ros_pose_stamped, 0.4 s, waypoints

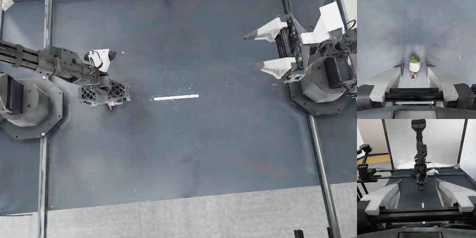R -4 -176 312, -2 100 4, 100 2 -1, 62. L -1 216 17, 0 0 -100, -2 -100 0, 40. Camera -293 11 890, 24 -1 -97, -8 -100 -1
right_pose: {position: {x: -0.0042, y: -0.1765, z: 0.3120}, orientation: {x: -0.486, y: -0.492, z: -0.501, w: 0.519}}
right_gripper: {position: 0.0622}
left_pose: {position: {x: -0.0011, y: 0.2157, z: 0.0173}, orientation: {x: 1.000, y: -0.010, z: -0.002, w: 0.001}}
left_gripper: {position: 0.0398}

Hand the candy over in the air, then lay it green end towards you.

right_pose: {position: {x: -0.0043, y: -0.1764, z: 0.3122}, orientation: {x: -0.486, y: -0.492, z: -0.501, w: 0.520}}
left_pose: {position: {x: 0.0134, y: 0.2159, z: 0.0147}, orientation: {x: 1.000, y: -0.008, z: -0.002, w: 0.001}}
left_gripper: {position: 0.0395}
